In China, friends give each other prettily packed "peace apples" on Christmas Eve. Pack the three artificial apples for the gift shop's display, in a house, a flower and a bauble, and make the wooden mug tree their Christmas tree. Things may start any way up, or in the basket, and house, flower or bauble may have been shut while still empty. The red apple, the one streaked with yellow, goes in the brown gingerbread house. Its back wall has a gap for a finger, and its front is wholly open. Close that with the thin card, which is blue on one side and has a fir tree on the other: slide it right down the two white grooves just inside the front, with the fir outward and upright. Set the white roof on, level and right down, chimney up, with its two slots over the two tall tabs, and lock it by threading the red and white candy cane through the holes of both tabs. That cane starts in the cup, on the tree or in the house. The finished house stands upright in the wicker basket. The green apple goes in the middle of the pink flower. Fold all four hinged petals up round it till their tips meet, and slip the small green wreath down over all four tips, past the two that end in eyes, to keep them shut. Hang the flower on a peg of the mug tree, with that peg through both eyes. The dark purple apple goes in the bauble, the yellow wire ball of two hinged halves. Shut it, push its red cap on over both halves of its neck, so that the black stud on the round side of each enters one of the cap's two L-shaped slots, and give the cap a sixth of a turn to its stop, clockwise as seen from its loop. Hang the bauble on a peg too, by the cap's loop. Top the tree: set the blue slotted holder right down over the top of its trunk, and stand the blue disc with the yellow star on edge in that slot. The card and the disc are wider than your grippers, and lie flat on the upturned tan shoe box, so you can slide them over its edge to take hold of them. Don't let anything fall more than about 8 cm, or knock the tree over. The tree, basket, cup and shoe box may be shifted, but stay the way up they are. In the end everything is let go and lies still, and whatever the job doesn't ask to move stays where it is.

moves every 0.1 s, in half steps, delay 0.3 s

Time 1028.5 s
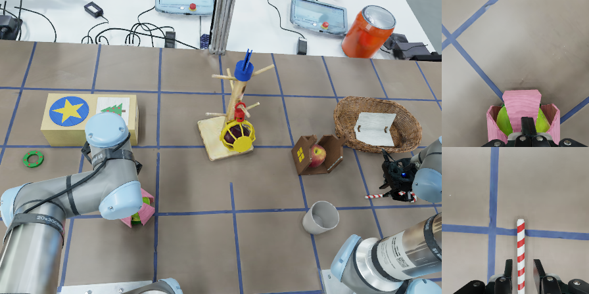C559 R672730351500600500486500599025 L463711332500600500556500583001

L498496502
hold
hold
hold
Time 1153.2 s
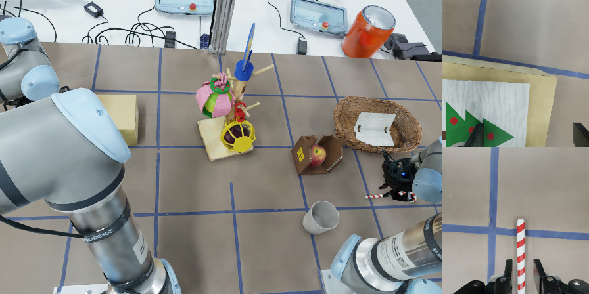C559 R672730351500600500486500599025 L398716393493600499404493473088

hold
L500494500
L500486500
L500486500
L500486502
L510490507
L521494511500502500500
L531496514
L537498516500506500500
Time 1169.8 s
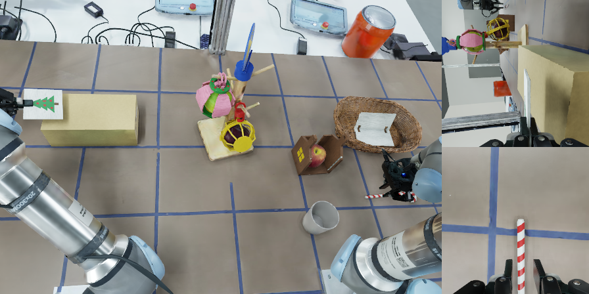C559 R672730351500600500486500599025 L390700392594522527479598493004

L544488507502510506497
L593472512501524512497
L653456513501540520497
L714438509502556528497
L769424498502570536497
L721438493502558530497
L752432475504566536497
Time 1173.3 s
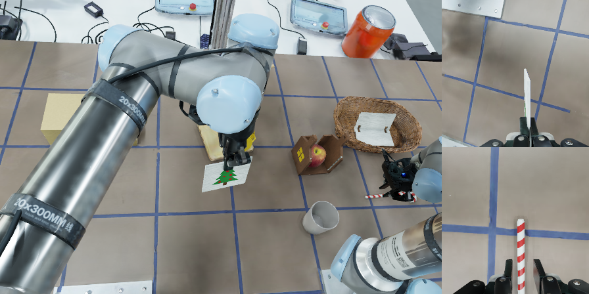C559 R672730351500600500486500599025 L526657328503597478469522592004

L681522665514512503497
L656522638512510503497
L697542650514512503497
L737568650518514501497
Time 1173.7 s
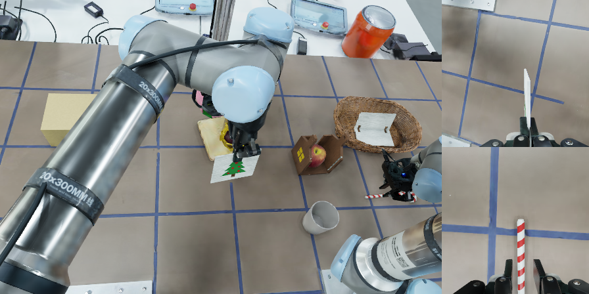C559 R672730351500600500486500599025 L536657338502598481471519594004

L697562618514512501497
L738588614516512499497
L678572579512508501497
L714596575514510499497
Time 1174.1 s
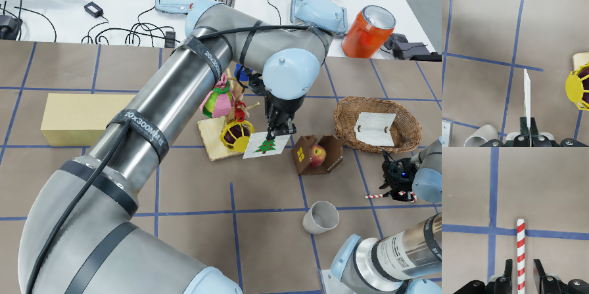C559 R672730351500600500486500599025 L560662356500599487476513596004

L735618562514510499497
L692600545512510499497
L698610534512510497497
L679606521510508497497
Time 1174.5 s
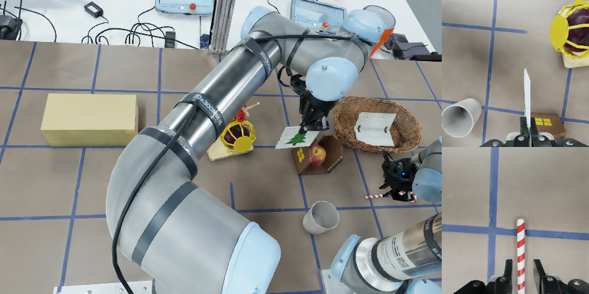C559 R672730351500600500486500599025 L589674367499600494480506598004

L648592511508506498497
L604568506506504498497
L564544502
L532524502
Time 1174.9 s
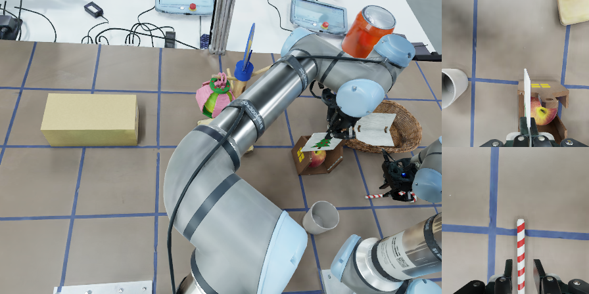C559 R672730351500600500486500599025 L610686370500600498484502599004

L516514503
L506508502
L502504502
hold
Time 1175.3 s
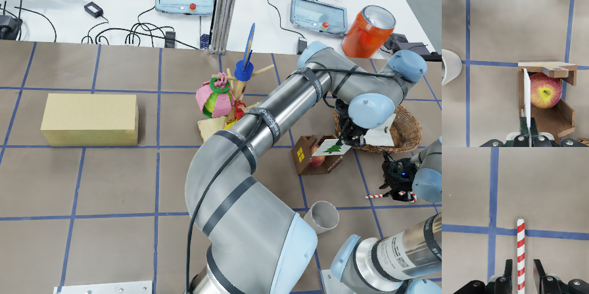C559 R672730351500600500486500599025 L616690371501600500485501599004

hold
hold
hold
L498502500
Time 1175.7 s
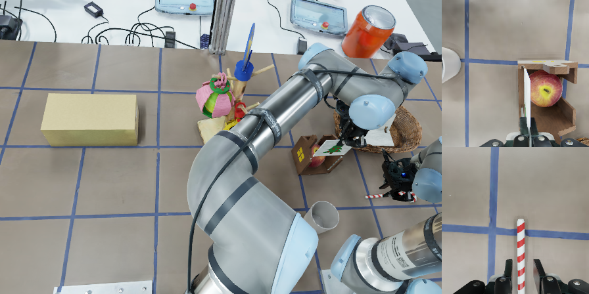C559 R672730351500600500486500599025 L616690371501600500485501599004

L496506498498500500497
L496508496
L496510496496498498497
L498508496
L500504498
hold
L500500500
L500502500
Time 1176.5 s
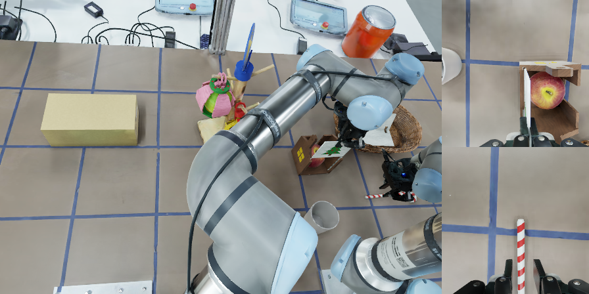C559 R672730351500600500486500599025 L616692370501600498484502599004

L500504500
L500504500
L500504500
L500504500
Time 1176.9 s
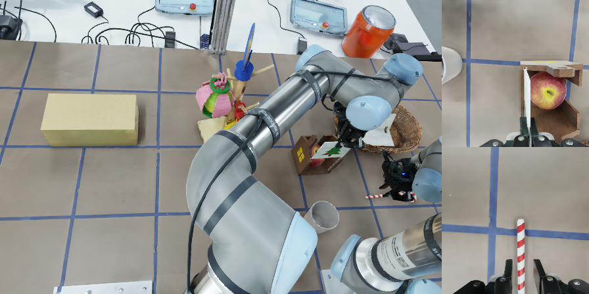C559 R672730351500600500486500599025 L616692370501600498484502599004

L500504500
L500506500
hold
hold
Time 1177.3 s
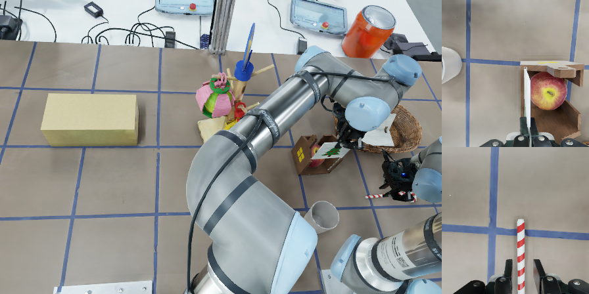C559 R672730351500600500486500599025 L616693370501600498484502599004

L500504500
L500504500
L500506500
hold
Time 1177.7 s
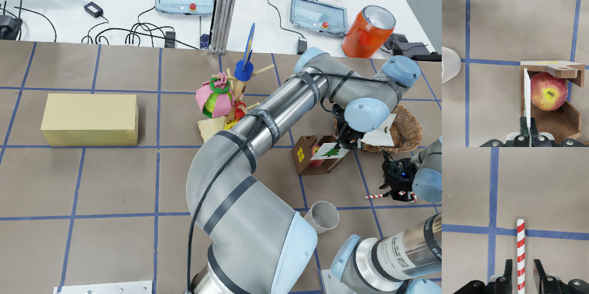C559 R672730351500600500486500599025 L616694370502600498484502599004

hold
hold
hold
hold
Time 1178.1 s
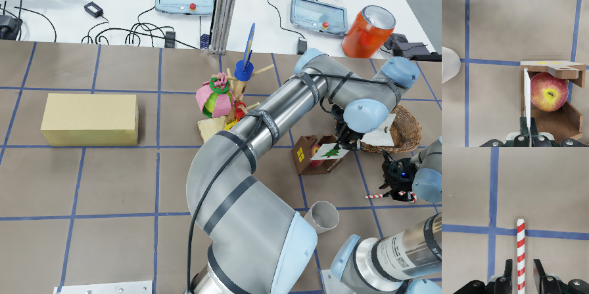C559 R672730351500600500486500599025 L616695370502600498484502599004

hold
L500510500
L500522500
L500534500
L500542500
L500548500
L500552500
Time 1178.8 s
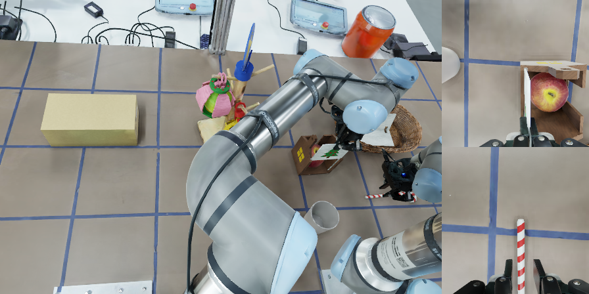C559 R672730351500600500486500599025 L616696370502600498484502599004

L500556500
L500558500
L500546500
L500546500
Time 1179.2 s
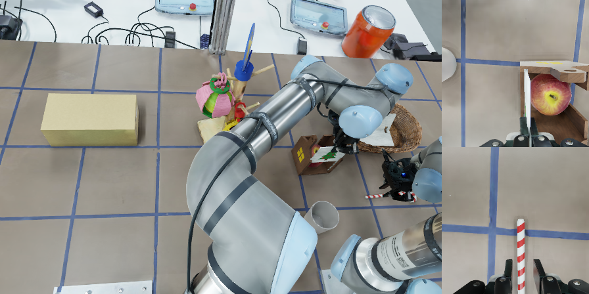C559 R672730351500600500486500599025 L616702370502600498484502599004

L500546500
L498550500
L498554500
L498556500
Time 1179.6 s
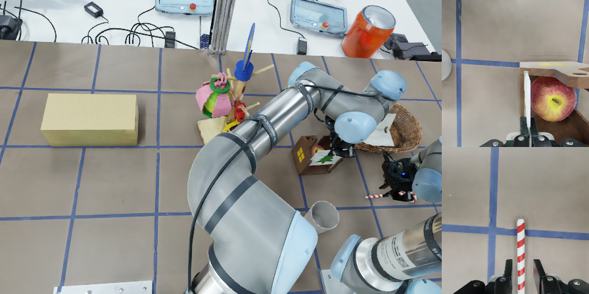C559 R672730351500600500486500599025 L616707370502600498484502599004

L500556500
L500556498
L500548498
L500542498
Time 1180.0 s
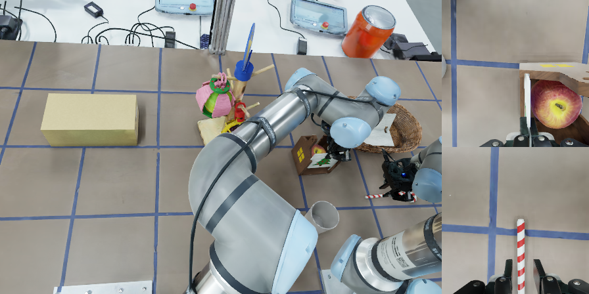C559 R672730351500600500486500599025 L616712370502600498484502599004

L500538498
L500528498500500502524
L500520498500500502524
L500514500500500502524
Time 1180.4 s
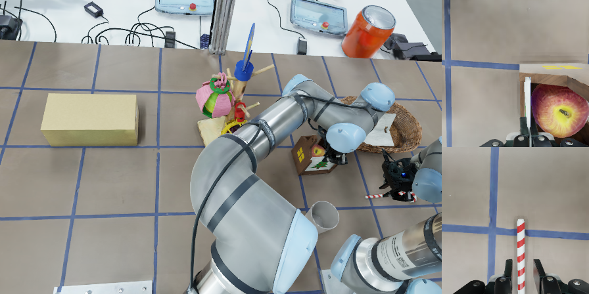C559 R672730351500600500486500599025 L616717370502600498484502599004

L500510498500500502524
L500510498500500500515
L500506498
L500504498
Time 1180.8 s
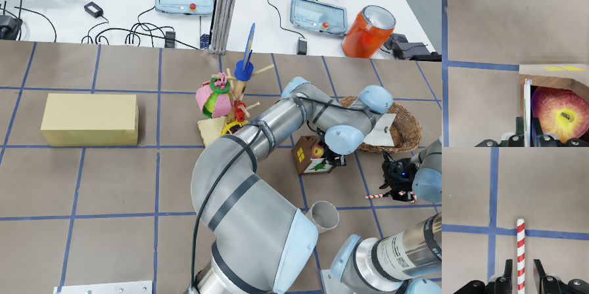C559 R672730351500600500486500599025 L616718370502600498484502599027

hold
hold
hold
hold
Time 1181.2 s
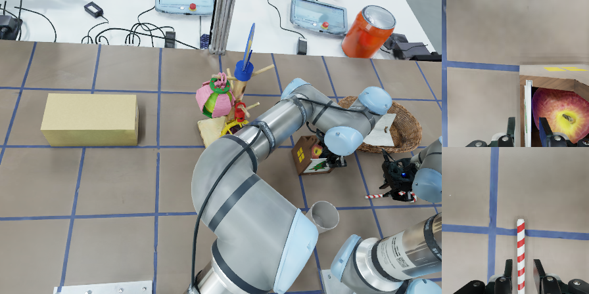C559 R672730351500600500486500599025 L616719370501600498484502599027

hold
L500484502
L500472502
L500460502
L500452502
L500450502
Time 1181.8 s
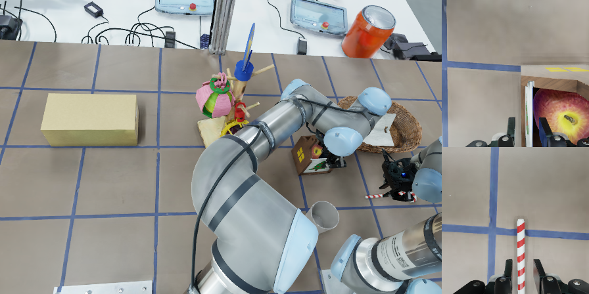C559 R672730351500600500486500599025 L616719370502600498484502599027

L500448502
L500448502
L500452502
L500464502
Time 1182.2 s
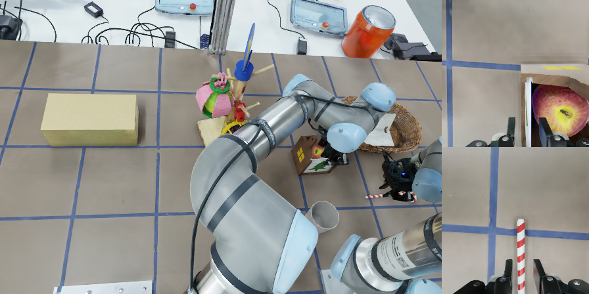C559 R672730351500600500486500599025 L616714370502600498484502599027

L500476502
L500486502
L500492502
L500494502
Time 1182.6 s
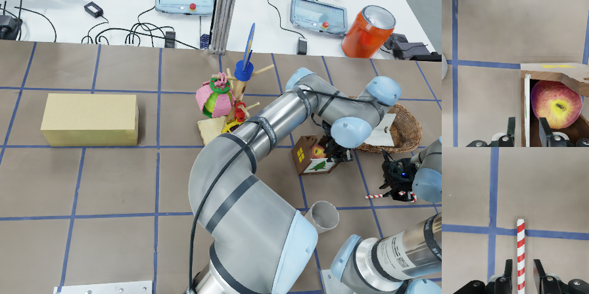C559 R672730351500600500486500599025 L616709370502600498484502599027

hold
hold
hold
hold
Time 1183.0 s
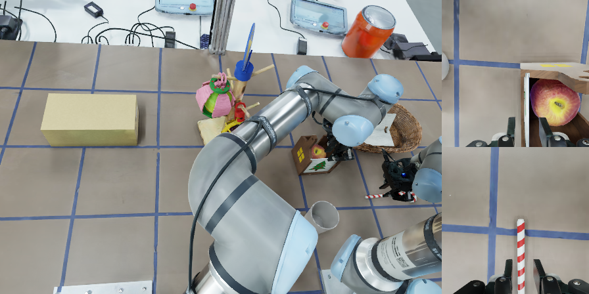C559 R672730351500600500486500599025 L616708370502600498484502599027

hold
L498500500498498500500
L496492502496490500500
L492478504494480500500
L486460505490464497500
L479442509486450497500
L473424510482436497500
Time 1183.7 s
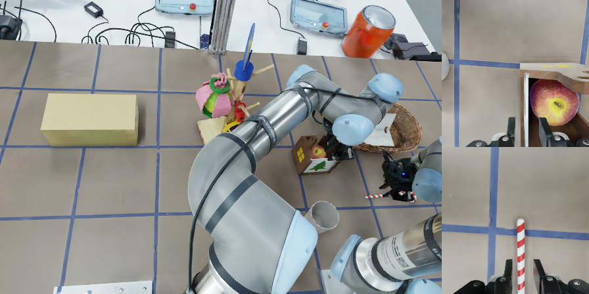C559 R672730351500600500486500599025 L616707370502600497480503598027

L467408510476424497500
L461394508474414498500
L458384505470406500500
L454374503468400502500
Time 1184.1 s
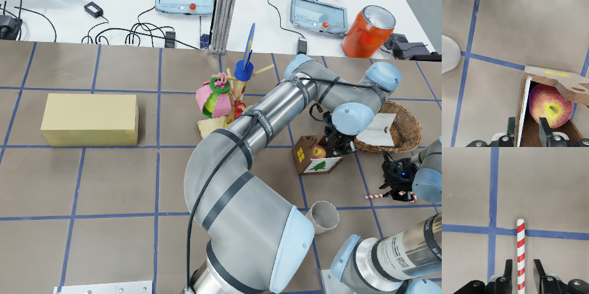C559 R672730351500600500486500599025 L613700371504600492461509592027

L450368501466396504500
L448366499464396506500
L448366495464398506500
L448370491463402508500
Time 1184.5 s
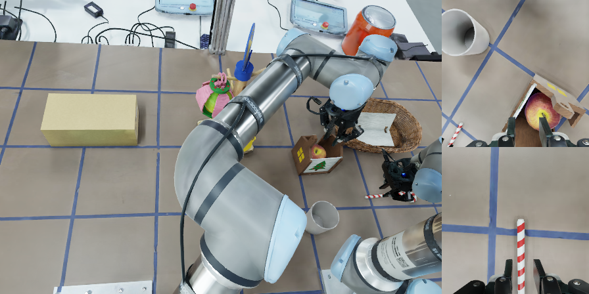C559 R672730351500600500486500599025 L608686372509598482429519568027

L453378489465410508500
L457388487467418508500
L463402488471430508500
L469420490475442509500
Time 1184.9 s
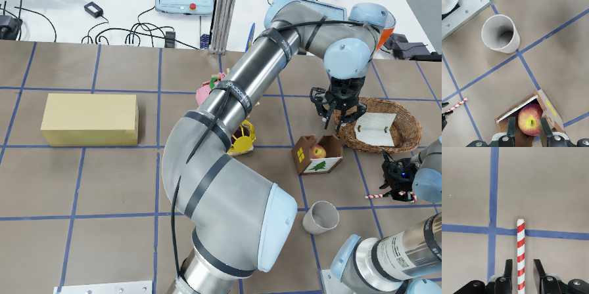C559 R672730351500600500486500599025 L601669372517594472406524524027

L478440493482458507500
L486462495488474503500
L492478496494484502500
L496488498496492500500
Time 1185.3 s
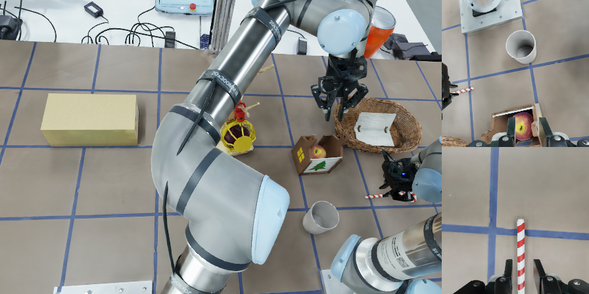C559 R672730351500600500486500599025 L597659371521592467402522499027

L498494498
hold
hold
hold
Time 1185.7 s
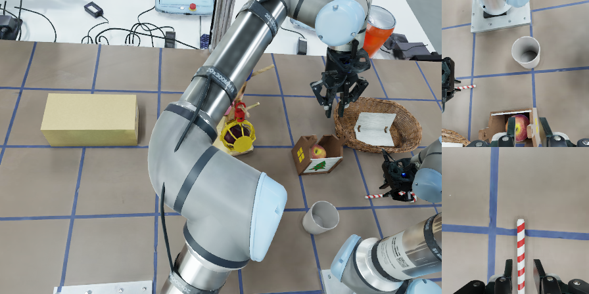C559 R672730351500600500486500599025 L596656370523591466403521492027

L498498498498494502500
L494494500494488504500
L490490499492478504500
L486484499486470505500
L482478499482460507500
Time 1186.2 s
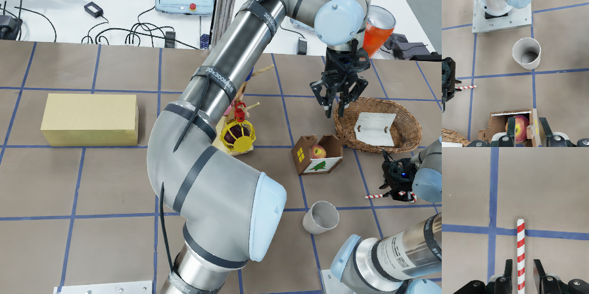C559 R672730351500600500486500599025 L596656370523591466403521490027

L478474499477450509500
L474470498473442510500
L472464498469434512500
L468460498463428514500
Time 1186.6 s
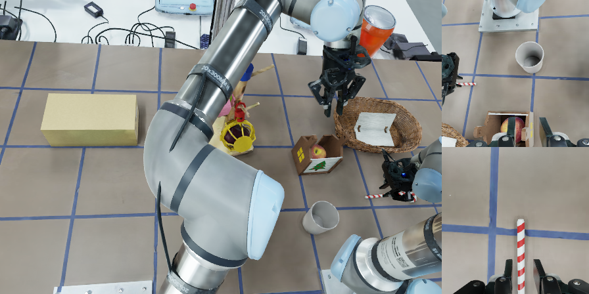C559 R672730351500600500486500599025 L594654370526589463405518476027

L466456498459422516500
L464452500455418517500
L464448500451414519500
L462444502447412519500
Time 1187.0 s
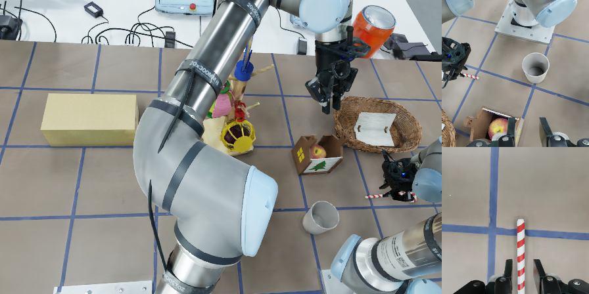C559 R672730351500600500486500599025 L590649370533585459417506444027

L462440502443410521500
L462436502439408522500
L462434504437406522500
L462432504432406524500
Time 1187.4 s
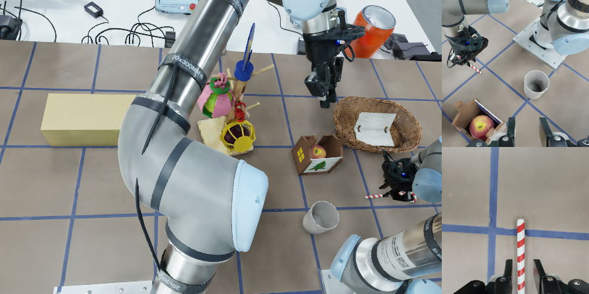C559 R672730351500600500486500599025 L586643370541580456439488422027

L462432506430408524500
L461432508429410522500
L461430510427412522500
L461430512425416522500
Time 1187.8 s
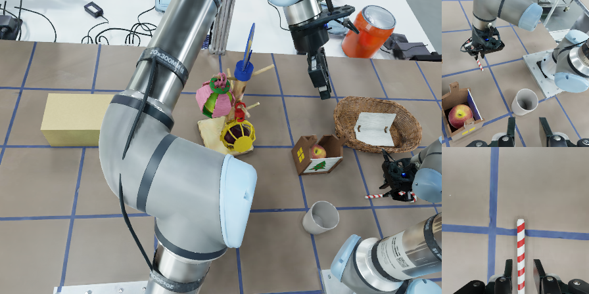C559 R672730351500600500486500599025 L581634370553571453480457412027

L463432514425420520500
L465434514425424520500
L465436514427428518500
L467438516429432516500
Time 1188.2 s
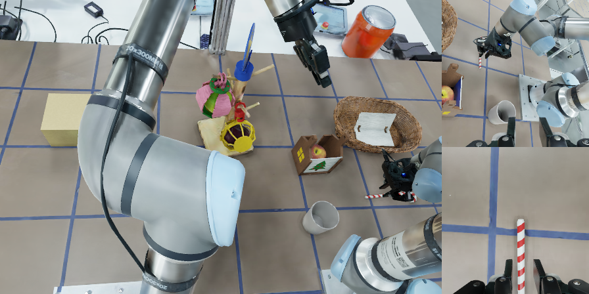C559 R672730351500600500486500599025 L576626371564561454515431429027

L469442516431438514500
L471446516435444512500
L473450514441450511500
L475454515447456509500
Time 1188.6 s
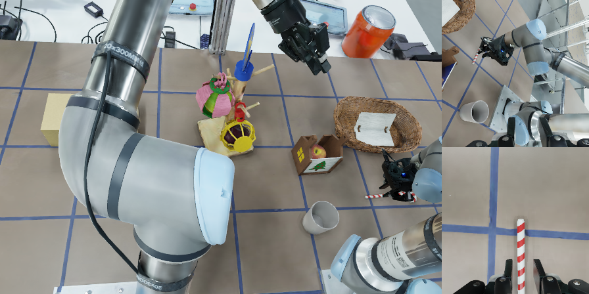C559 R672730351500600500486500599025 L573619373572554457535417456027

L477460513453462507500
L481468511460468506500
L485474509468476504500
L490482507478482503500
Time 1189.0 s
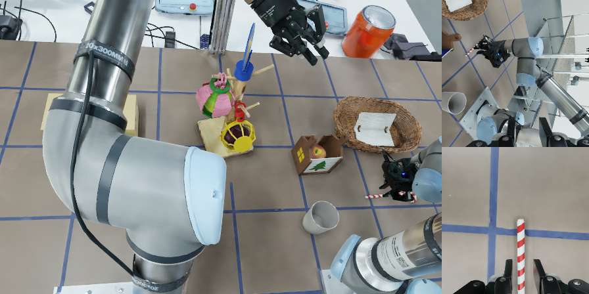C559 R672730351500600500486500599025 L570613375579547460545412485027

L494488506486488501500
L496494504492494502500
hold
hold
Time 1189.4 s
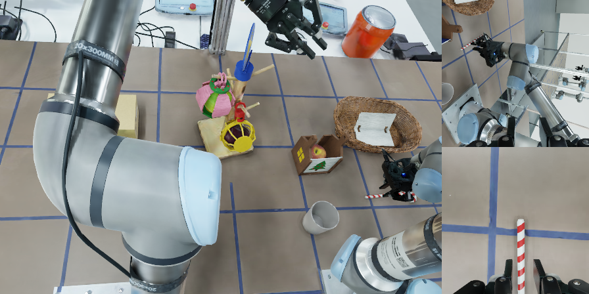C559 R672730351500600500486500599025 L568610376582543463547412501027

hold
hold
hold
hold
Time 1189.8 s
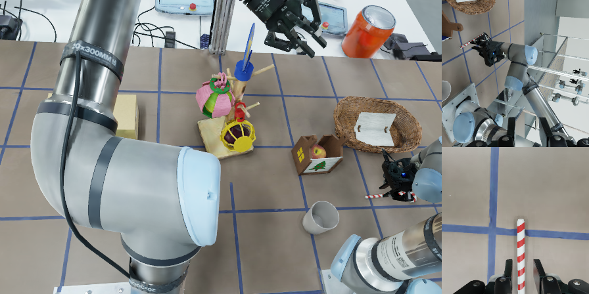C559 R672730351500600500486500599025 L568610376582543463547412503027

hold
hold
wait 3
R506496508498500498500
R514484531494500496500
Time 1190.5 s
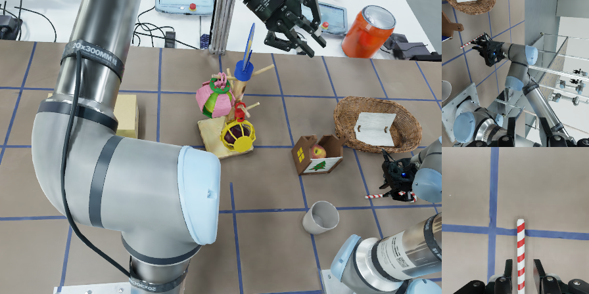C559 R672730351500600500486500599025 L567610376582543463547412503027

R528464566488500493500
R538444604483502487500
R540424641477502483500
R534408668473502478500
R523400682473500474500
R509400679476500473500
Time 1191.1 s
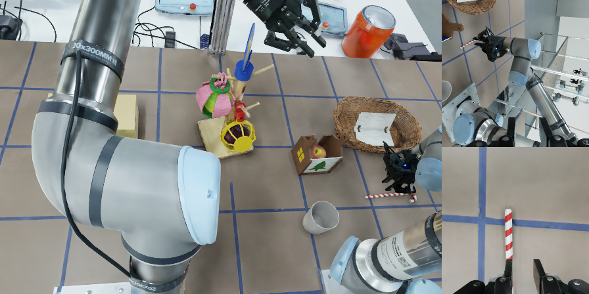C559 R675725359503600495486506599025 L567610376582543463547412503027

R496410660481500475500
R491430624485500479500
R491452584491500485500
R493472548494500492500
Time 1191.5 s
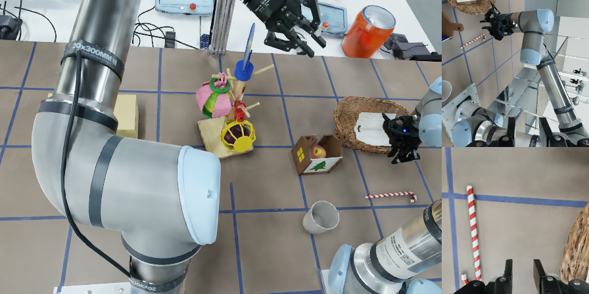C559 R678714381514598484488518598025 L567610376582543463547412503027

R496486526
R497494512
R500498506
hold
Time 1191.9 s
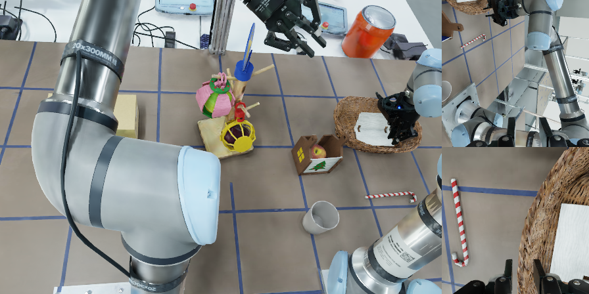C559 R677708390519596480489522597025 L568610376582543463547412503027

hold
R502500508
R506496526496500496500
R515492555492500494500
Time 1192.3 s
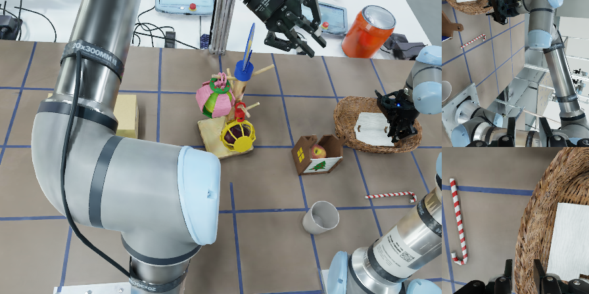C559 R677708391520596480489522597025 L568610376582543463547412503027

R523488588487502489500
R527488616483502487500
R530490638481502483500
R527494652479502481500
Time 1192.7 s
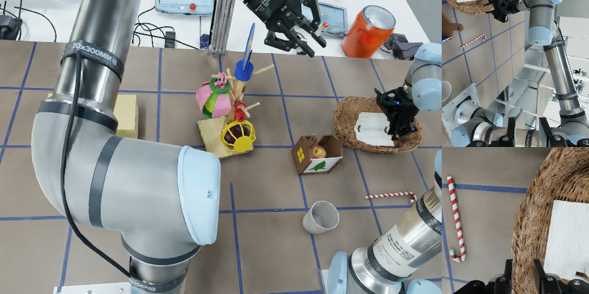C559 R678707395521595478489525596025 L568610376582543463547412503027

R521500656479500479500
R513506647479500477500
R506510633481500479500
R502512608483500481500
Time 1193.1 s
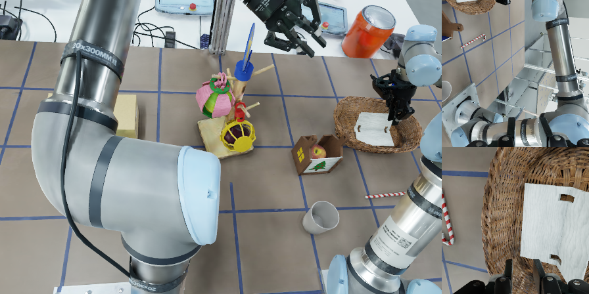C559 R682706415529591469493534594025 L568610376582543463547412503027

R499512580489500485500
R499508550493500490500
R498506528496500494500
R499504514
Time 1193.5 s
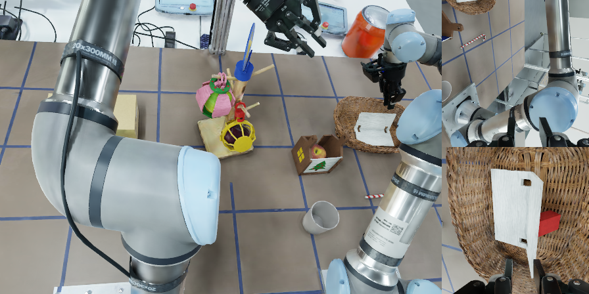C559 R683707428535586463496541591025 L568610376582543463547412503027

R500502506
hold
hold
hold
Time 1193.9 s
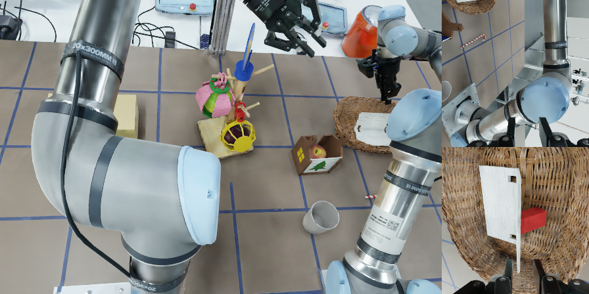C559 R682707431538584462497542591025 L568610376582543463547412503027

hold
R504510494
R507520486
R511530481
R513534477
R515534477
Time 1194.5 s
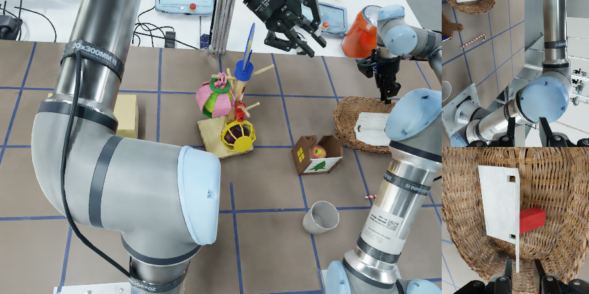C559 R682708431538584462497542591025 L568610376582543463547412503027

R515534477
R515536477
R517536477
R517536477
